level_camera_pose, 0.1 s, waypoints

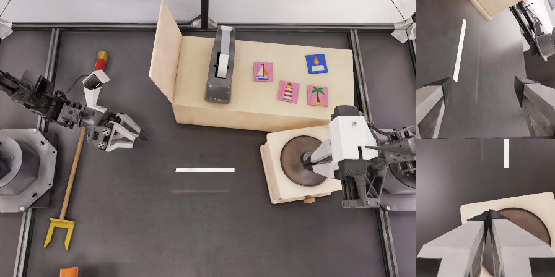R 194 544 123, -57 82 0, -1 -1 100, 0. L -144 707 218, 93 24 -28, 5 -83 -55, 56. Camera 795, 1 95 30, 100 -1 0
R549636281443582500499499600000 L464677305593524472505417445056

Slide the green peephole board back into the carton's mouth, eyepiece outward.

L454674285577520439464435433056
